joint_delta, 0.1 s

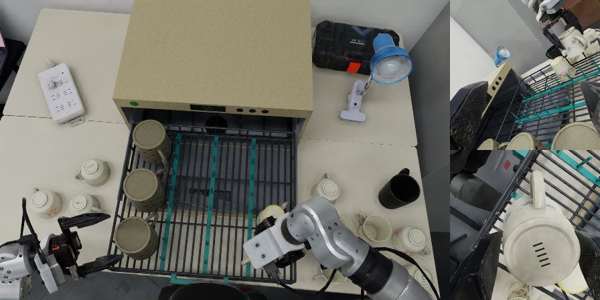R joints -108 -84 72 -29 43 24 83, 195 -93 214, -18 34 -92, 83 56 5, 59. L joints 45 81 41 -10 -78 -54 -72, 179 189 298, 29 -96 3, -71 -23 -66, 77. Camera 78 -20 958, 40 3 -92, 7 -100 0

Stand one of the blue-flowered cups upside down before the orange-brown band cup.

R503497516481463501512480 L500500500500500500500499
